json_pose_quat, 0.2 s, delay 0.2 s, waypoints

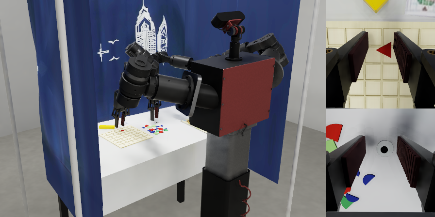R 626 -148 37, 2 1 -100, 34 -94 0, 39. L 653 86 45, 25 0 -97, 1 -100 0, 32. Camera -997 1147 850, 72 -60 -34, -64 -77 0
{"right": {"position": [0.626, -0.148, 0.037], "rotation": [0.002, -0.985, -0.171, -0.008], "gripper": 0.039}, "left": {"position": [0.653, 0.086, 0.045], "rotation": [0.001, -0.992, -0.004, -0.125], "gripper": 0.032}}

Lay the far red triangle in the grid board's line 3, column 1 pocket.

{"right": {"position": [0.626, -0.149, 0.036], "rotation": [0.000, -0.985, -0.171, -0.011]}, "left": {"position": [0.647, 0.085, 0.038], "gripper": 0.033}}
